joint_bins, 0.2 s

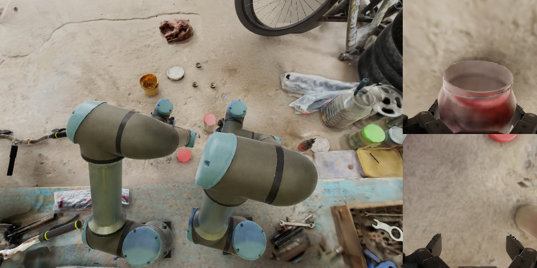R joints 73 -71 130 -149 -90 43, 456 -176 121, 0 1 -100, 86 51 1, 87. L joints 71 -51 117 -154 -70 263, 558 220 35, 7 34 -94, -98 19 0, 85. Camera 73 -5 1132, 38 -4 -93, -5 -100 2

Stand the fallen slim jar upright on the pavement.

128 128 128 128 128 128 255 129 122 128 133 127 129 203
